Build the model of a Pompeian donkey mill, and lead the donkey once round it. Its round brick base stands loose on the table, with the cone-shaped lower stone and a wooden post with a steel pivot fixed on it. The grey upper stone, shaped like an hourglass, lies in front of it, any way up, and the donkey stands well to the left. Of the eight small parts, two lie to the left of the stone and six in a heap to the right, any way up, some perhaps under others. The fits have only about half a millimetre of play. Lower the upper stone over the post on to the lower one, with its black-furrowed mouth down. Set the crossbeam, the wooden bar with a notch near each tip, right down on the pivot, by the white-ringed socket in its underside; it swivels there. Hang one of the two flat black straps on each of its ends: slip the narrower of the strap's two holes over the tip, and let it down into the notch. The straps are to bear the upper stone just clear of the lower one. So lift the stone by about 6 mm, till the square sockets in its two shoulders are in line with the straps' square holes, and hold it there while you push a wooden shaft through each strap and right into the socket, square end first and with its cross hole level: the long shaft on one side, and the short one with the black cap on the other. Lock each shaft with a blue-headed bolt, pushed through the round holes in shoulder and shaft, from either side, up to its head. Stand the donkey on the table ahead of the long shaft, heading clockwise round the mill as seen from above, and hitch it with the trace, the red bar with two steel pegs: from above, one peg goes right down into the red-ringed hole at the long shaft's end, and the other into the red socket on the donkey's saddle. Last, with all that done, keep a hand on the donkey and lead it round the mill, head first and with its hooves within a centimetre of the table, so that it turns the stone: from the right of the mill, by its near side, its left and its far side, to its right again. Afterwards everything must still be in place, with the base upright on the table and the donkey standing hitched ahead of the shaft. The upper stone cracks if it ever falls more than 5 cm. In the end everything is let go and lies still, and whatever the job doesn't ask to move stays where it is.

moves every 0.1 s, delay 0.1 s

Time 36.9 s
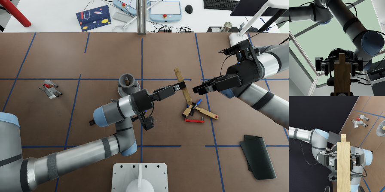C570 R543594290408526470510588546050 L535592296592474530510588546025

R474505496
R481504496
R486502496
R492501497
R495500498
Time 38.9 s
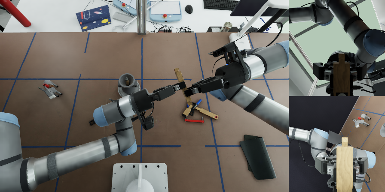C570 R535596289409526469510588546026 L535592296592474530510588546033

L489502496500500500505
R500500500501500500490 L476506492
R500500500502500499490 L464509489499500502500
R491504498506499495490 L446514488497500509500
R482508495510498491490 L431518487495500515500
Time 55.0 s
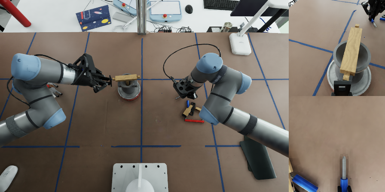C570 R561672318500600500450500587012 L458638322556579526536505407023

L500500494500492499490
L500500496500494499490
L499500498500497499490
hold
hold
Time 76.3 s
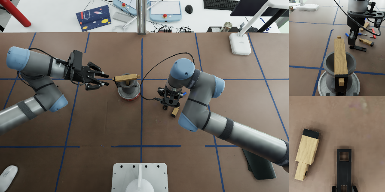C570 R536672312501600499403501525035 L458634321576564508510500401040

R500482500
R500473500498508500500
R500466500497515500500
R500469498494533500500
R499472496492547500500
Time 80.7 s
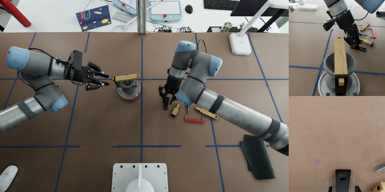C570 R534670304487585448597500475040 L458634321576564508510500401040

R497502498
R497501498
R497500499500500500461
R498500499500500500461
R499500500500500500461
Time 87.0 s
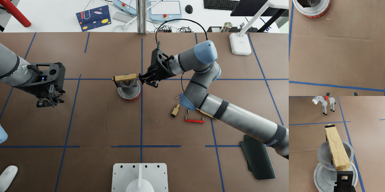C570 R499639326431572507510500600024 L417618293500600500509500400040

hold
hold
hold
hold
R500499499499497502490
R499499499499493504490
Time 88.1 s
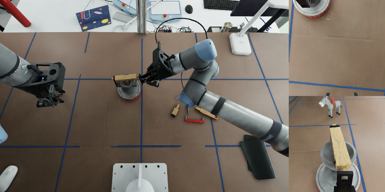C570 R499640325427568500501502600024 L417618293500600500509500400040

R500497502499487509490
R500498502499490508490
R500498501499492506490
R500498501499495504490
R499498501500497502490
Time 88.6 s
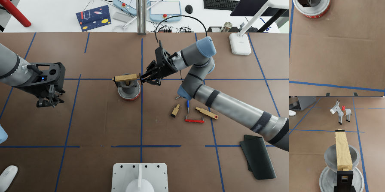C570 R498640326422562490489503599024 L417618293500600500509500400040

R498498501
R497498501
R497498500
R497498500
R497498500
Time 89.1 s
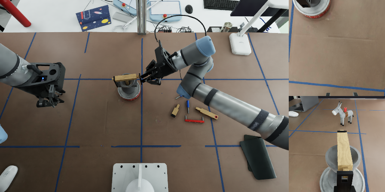C570 R498639326422561488487503599024 L417618293500600500509500400040

R496499499
R496499499
R495499499
R496499499
R496499499
R496500498
R495500498
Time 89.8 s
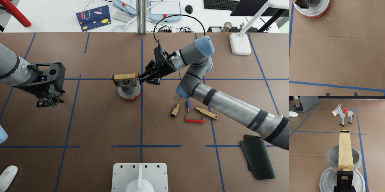C570 R497639326422561488487502599024 L417618293500600500509500400040

R495500498
R495500498
R496500498
R496501498
R497500499
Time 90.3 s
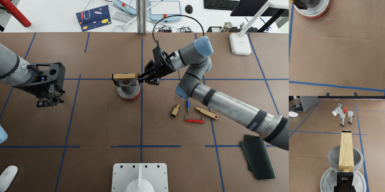C570 R496639325422561488487502599024 L417618293500600500509500400040

R498500499
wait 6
R501499499
R504499500500501500490
R509497499501507495490
R513496499502513491490
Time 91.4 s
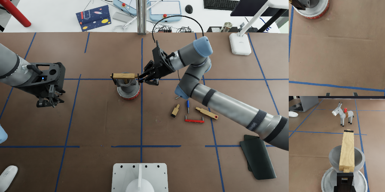C570 R495639325422561489488502599024 L417618293500600500509500400040

R517495498503521487490
R519493497504527483490
R519493497504527484490
R518493497504525485490
R515495497503518489490
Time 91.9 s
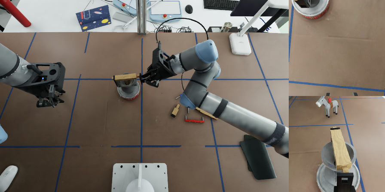C570 R499638325430571506509500600024 L417618293500600500509500400040

R510497498502512493490
R507498498501506496490
R504499499500503498490
R502499499
hold
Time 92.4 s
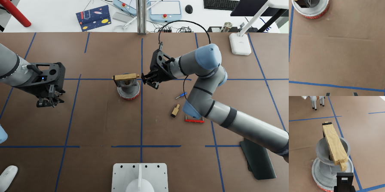C570 R502637325437576516521497598024 L417618293500600500509500400040

hold
hold
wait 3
R498500500500501499490
R498500501500501498490
R497501501499502497490
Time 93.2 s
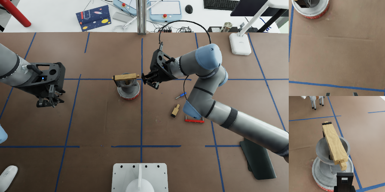C570 R502637325438576516522497598024 L417618293500600500509500400040

R496500501499502496490
R495500501499502496490
R495499501499502496490
R495499501499502496490
R495499501500502496490
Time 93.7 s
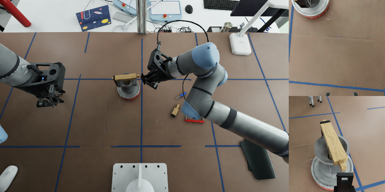C570 R502638325441579517524497597024 L417618293500600500509500400040

R495499501500501497490
R495500501
R495500500
R495500500
R495500500
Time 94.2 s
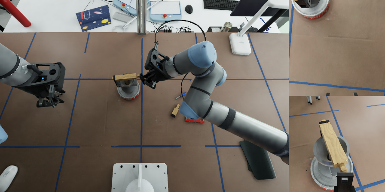C570 R501638325443581517525497597024 L417618293500600500509500400040

R496500501
R497501502
R498502502
R498503503
R498503503
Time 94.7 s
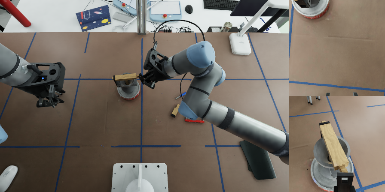C570 R500638325444581517525497597024 L417618293500600500509500400040

R497502503499496502490
R497502503499493504490
R497501502499492504490
R498500504499490506490
R498500504499488507490
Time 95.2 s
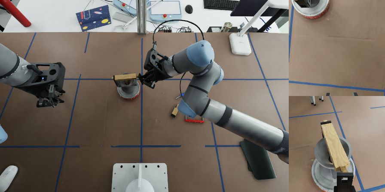C570 R499639325441580514520498598024 L417618293500600500509500400040

R498500503499490506490
R498500503499489507490
R497500503499488507490
R497500503499490506490
R500500500500500500490
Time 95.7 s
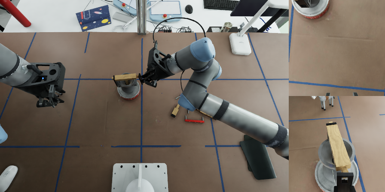C570 R498639326435575506509501600024 L417618293500600500509500400040

R500500500500500500490
hold
hold
hold
hold
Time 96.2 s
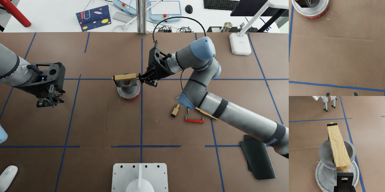C570 R498639326434575505508501600024 L417618293500600500509500400040

hold
R502500500
R504499500
R507497499501506496490
R510496499502512493490
R510495498502515491490
R509494497503517490490
R506495498502513492490
R504497499502509495490
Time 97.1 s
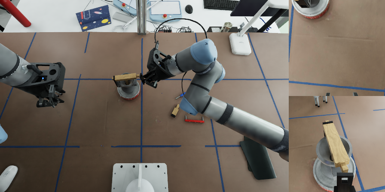C570 R501638325440579513519499598024 L417618293500600500509500400040

R503498500501505497490
hold
hold
hold
hold
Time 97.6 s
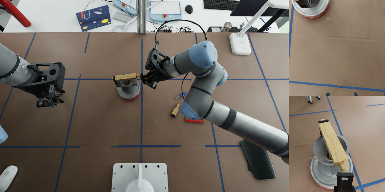C570 R501638325444581517525497597024 L417618293500600500509500400040

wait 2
R499500500
R498500501500499500490
R497500501
R496500501499498499490
R496499502
R496499502
R497499503
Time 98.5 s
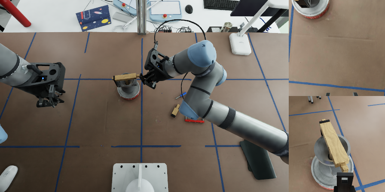C570 R501638325444581516524497597024 L417618293500600500509500400040

R497499503
R497499502
R497500502
R498500502
R498501502
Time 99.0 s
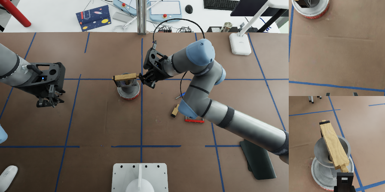C570 R500638325444582516523497597024 L417618293500600500509500400040

R498501503
R498502503
R498502503500498500490
R498502503
R498501503500494503490
R497501504499491505490
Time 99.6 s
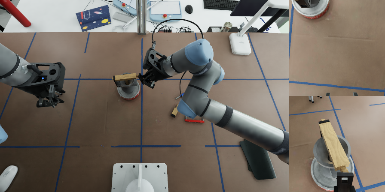C570 R499639325444582515522498597024 L417618293500600500509500400040

R498500504499491505490
R497500503499489506490
R497500503498488507490
R497499503499490506490
R497499502499489507490
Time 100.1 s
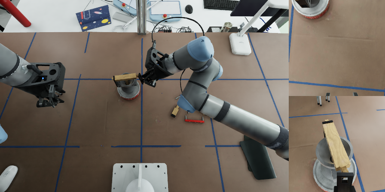C570 R499639326439579508513500599024 L417618293500600500509500400040

R500500500500500500490
R500500500500500500490
hold
hold
hold
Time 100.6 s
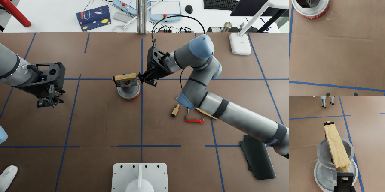C570 R499639327437577506509501600024 L417618293500600500509500400040

hold
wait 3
R501500500
R503499500
R506497499501504498490
R509496498502508495490
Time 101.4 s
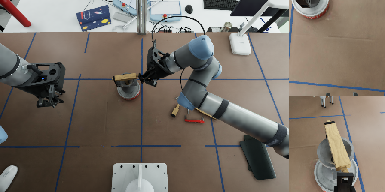C570 R499639326437578506510501600024 L417618293500600500509500400040

R510495498502512493490
R509494498502514492490
R507495498502511494490
R505497499501507496490
R503498500501504498490
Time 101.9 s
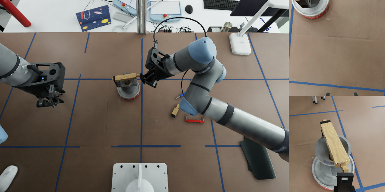C570 R501638325443581513520498598024 L417618293500600500509500400040

R502499500
hold
hold
hold
hold
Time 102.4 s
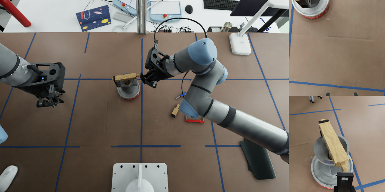C570 R501637325444582515522497597024 L417618293500600500509500400040

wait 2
R499501501
R499501502500499499490
R498501502
R497501503499498499490
R497500503499497499490
R497499504499497500490
R497499504
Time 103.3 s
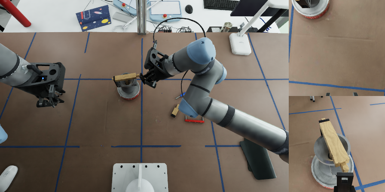C570 R501638325445582514521497598024 L417618293500600500509500400040

R497499503
R497499502
R497499502
R497499502
R498499502
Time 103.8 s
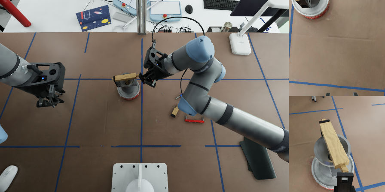C570 R500638326444582513520498598024 L417618293500600500509500400040

R498500502
R499501503
R499501503
R499502503
R498501503500496502490
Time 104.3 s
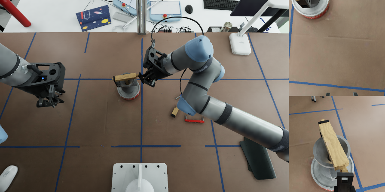C570 R499638326444582513520498598024 L417618293500600500509500400040

R498501503499492504490
R498500503499492504490
R498500503498490506490
R498500502498489506490
R498500502498490506490
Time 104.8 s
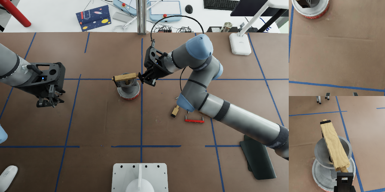C570 R499639327441580508513500599023 L417618293500600500509500400040

R497500502498489507490
R497500502498488507490
R497499501499489507490
R500500500500500500490
R500500500500500500490
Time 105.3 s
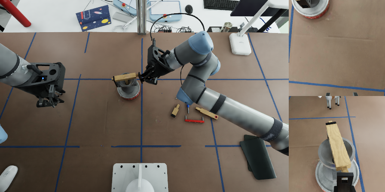C570 R498639327435576499502502600024 L417618293500600500509500400040

hold
hold
R500501498
hold
hold
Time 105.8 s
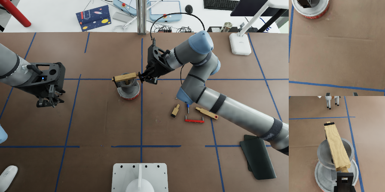C570 R498639328436576500503502600023 L417618293500600500509500400040

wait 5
R502499500
R504499500
R507497499501506496490
R510495497502511493490
R511495497503515491490
R510494496504517490490
R508495497503513492490
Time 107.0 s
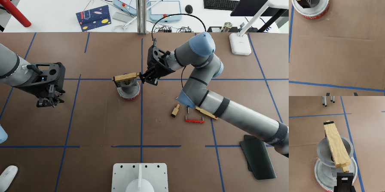C570 R500638327439579506510501599024 L417618293500600500509500400040

R505497498502509495490
R503498499501505497490
R502499500
hold
hold
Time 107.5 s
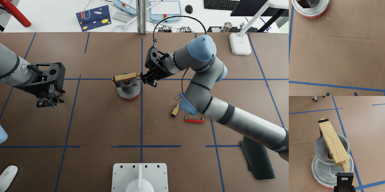C570 R501637326444582513519498598024 L417618293500600500509500400040

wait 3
R499500501
R499500501500498500490
R498500502
R497500503500497500490
R497499504501497501490
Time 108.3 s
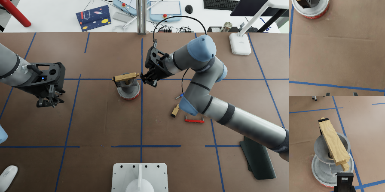C570 R501638326445582512519498598023 L417618293500600500509500400040

R497498504501497501490
R497498504501497501490
R496498503
R497498503
R497499502
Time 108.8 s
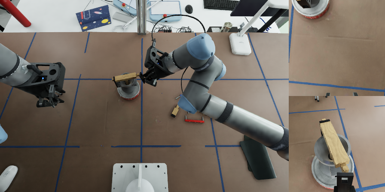C570 R500638326444582511516498599023 L417618293500600500509500400040

R497499502
R497499502
R497499501
R497499501
R498499501
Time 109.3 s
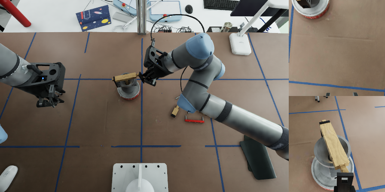C570 R500638327444582511515497599023 L417618293500600500509500400040

R498499501
R499500502
R499500503
R499500503
R499499504
R499499503
R500499503
R500499502
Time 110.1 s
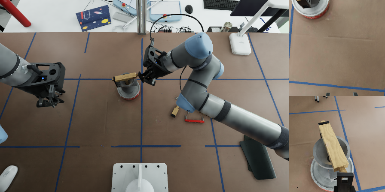C570 R499638327444582511515497599023 L417618293500600500509500400040

R500499502
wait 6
R500501500500499500490
R500502500500498500490
R500503500500497499490
R500503501500497499490
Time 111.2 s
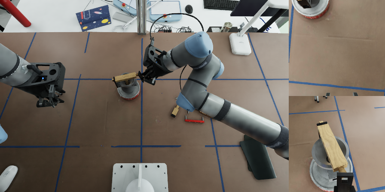C570 R499638328444582511514497599023 L417618293500600500509500400040

R500503501500496500490
R500502501499496501490
R499502501499495502490
R499501501499494503490
R499501501499494504490
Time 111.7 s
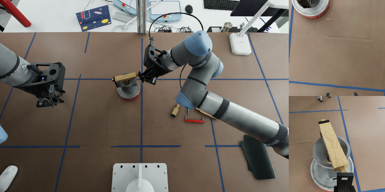C570 R499638328443582508510498599023 L417618293500600500509500400040

R499501501499493504490
R498501501499493504490
R498501501498493504490
R498501501498493504490
R498500500498493504490
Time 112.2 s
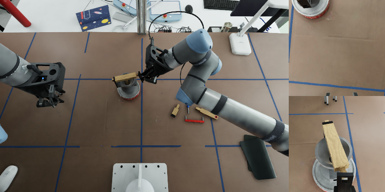C570 R498639329439579503503499600023 L417618293500600500509500400040

R499500500499493504490
R499500500499493504490
R499501501499493504490
R498501501499493505490
R498501501498493505490
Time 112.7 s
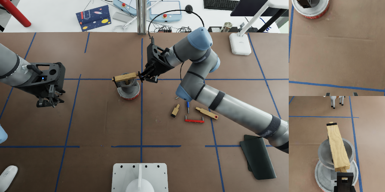C570 R498639329436577497496501600023 L417618293500600500509500400040

R498501501498492505490
R497501500498491505490
R497500500498491505490
R497500500498491506490
R497500500498491506490
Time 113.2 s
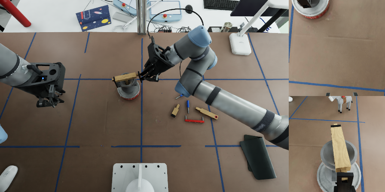C570 R497639329432573490487502599023 L417618293500600500509500400040

R497500500498491506490
R497500500498492505490
R497500500499494504490
R497500500499496502490
R498500500
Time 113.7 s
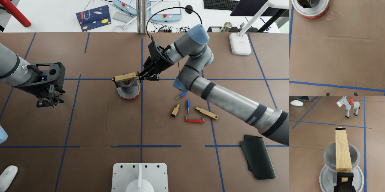C570 R496639329430569482479503598023 L417618293500600500509500400040

hold
hold
hold
hold
hold
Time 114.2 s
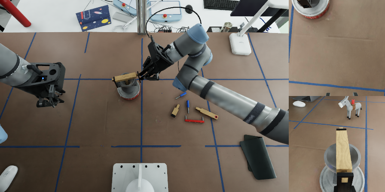C570 R496639329430568481477504597023 L417618293500600500509500400040

R499500499500501501490
R499500498501502502490
R499501498500503502490
R499502497500504502490
R499503494500504502490
R499503494500503502490
R499502494500503502490
